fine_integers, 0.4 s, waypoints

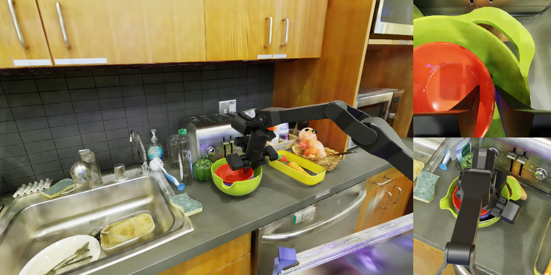R 551 149 71, 38 -6 -92, -9 -100 2, 20. Camera -8 577 452, 86 -40 -33, -44 -90 -4
55121,14871,7054,30382,-1336,6115,2031

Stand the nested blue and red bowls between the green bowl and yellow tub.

55154,14828,6859,31377,-1768,6292,0
